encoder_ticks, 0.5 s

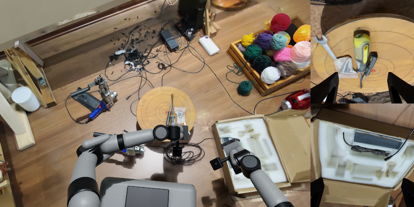R joints -68 100 -82 -127 -28 0 -60, 290 -380 324, 9 -22 -97, 91 42 -1, 89. L joints -44 13 -64 -102 -63 -14 -89, 416 -120 262, 33 3 -94, -5 100 2, 58. Camera 61 -25 1324, 43 1 -90, 6 -100 1
1271,3185,1119,605,1735,2053,1361,89,1542,2196,1317,886,1329,1885,1034,58

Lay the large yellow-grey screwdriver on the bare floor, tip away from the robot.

1270,3184,1119,604,1733,2050,1362,89,1535,2161,1323,944,1317,1864,1066,56
